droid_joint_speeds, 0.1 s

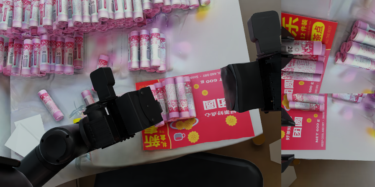R joints -42 -75 75 -120 -115 37 -36, 328 -237 130, 22 24 -95, 19 -96 -20, 50. L joints 8 27 -44 -116 91 18 65, 281 0 55, 35 -29 -89, 28 -88 39, 24. Camera 141 -197 852, 22 28 -94, 6 -96 -27

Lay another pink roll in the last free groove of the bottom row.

[0.00, 0.00, 0.00, 0.00, 0.00, 0.00, 0.00, 0.53, -0.22, 0.00, -0.07, 0.11, 0.15, 0.16, -0.06, 0.88]
